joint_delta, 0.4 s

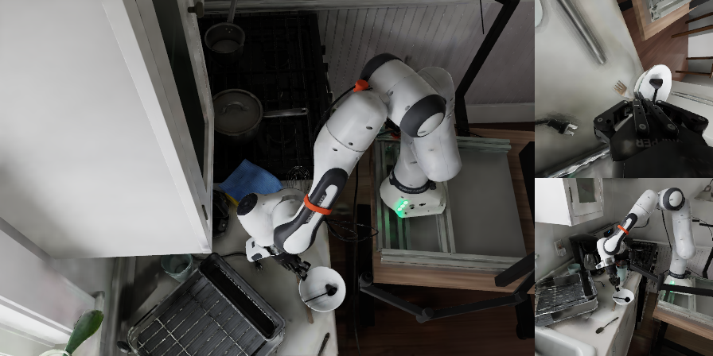R joints 19 17 16 -129 29 125 -47, 330 346 61, -47 26 -84, -74 41 54, 4. Camera 399 749 1418, 4 -47 -88, -100 -7 0

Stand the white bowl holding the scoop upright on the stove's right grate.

R423232427341552417558496
